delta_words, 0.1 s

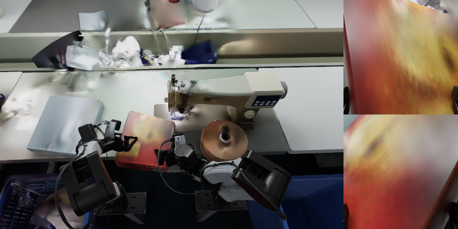R -22 820 360, -61 48 63, 79 43 43, 98. L -201 804 411, 59 55 59, 81 -44 -39, 98. Camera 881, 1 83 56, 100 -1 0

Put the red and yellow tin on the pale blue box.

R left 10 up 8 away 5 tipleft 1 L right 10 down 8 near 9 tipnear 2 tipright 1
